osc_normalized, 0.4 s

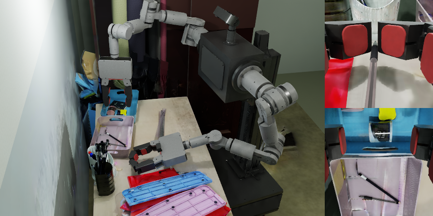R 524 -284 126, 0 0 -100, -92 38 0, 106. L 589 141 56, 94 -21 -26, -23 -97 -5, 1. Camera 874 1408 1261, -29 -77 -56, -94 35 0

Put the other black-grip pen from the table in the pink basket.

[0.000, 0.000, 0.000, 0.000, 0.000, 0.000, -0.99, -0.010, 0.009, 0.138, -0.009, -0.047, -0.001, 1.00]
